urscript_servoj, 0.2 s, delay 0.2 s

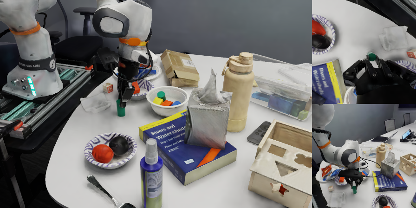R joints -5 7 5 -159 -21 154 -16, 325 -14 54, -19 -16 -97, -58 81 -2, 29. Camera 689 -820 577, -24 82 -52, 96 28 0
servoj([-0.0819, 0.1195, 0.0800, -2.7715, -0.3658, 2.6889, -0.2825])
rq_move(170)

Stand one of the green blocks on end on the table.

servoj([-0.0760, 0.1195, 0.0768, -2.7713, -0.3660, 2.6889, -0.2825])
rq_move(242)
